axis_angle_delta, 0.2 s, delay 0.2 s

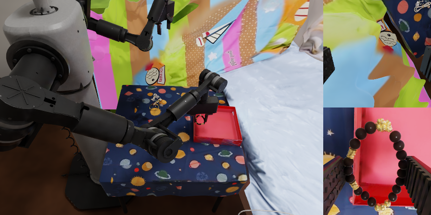R 593 -89 95, 8 4 -100, 99 -9 7, 50. L 457 395 359, 0 2 -100, -69 -72 -2, 80. Camera 323 -766 866, 7 71 -70, 99 -10 0

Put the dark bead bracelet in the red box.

right position: 4.8 -1.2 -3.7; rotation: -0.96 0.21 -0.20 0.5; gripper: 0.9
left position: 0.0 0.0 0.0
